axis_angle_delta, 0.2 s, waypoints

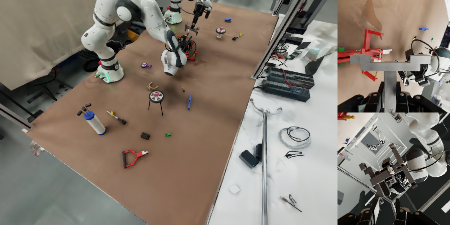R 416 -53 212, -1 94 34, -71 -25 66, 32. L 393 55 221, 4 -80 -60, 32 -56 76, 21. Camera 855 -1124 852, -29 49 -82, 87 49 -2

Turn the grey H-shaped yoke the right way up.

right position: 0.0 0.0 -0.1; rotation: 0.94 0.34 0.09 0.3; gripper: 3.2
left position: 4.7 -2.0 0.4; rotation: -0.55 0.72 0.43 18.9; gripper: 0.0
